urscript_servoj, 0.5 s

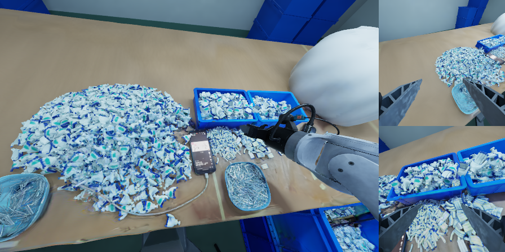R joints 34 36 -67 -125 80 23 -18, 332 -334 89, 69 10 -72, -11 -96 -24, 82. L joints 21 40 0 -98 -69 2 -59, 244 501 291, 69 -40 -61, -49 -87 2, 83. Camera 152 -21 470, 47 -20 -86, -15 -98 15
servoj([0.5910, 0.6219, -1.1651, -2.1764, 1.3977, 0.4029, -0.3209]) # right
rq_move(2) # right
servoj([0.3647, 0.7062, -0.0040, -1.7170, -1.2103, 0.0321, -1.0381]) # left
rq_move(0) # left

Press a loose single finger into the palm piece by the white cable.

servoj([0.8269, 0.5923, -1.5383, -2.3320, 1.4981, 0.4733, -0.7776]) # right
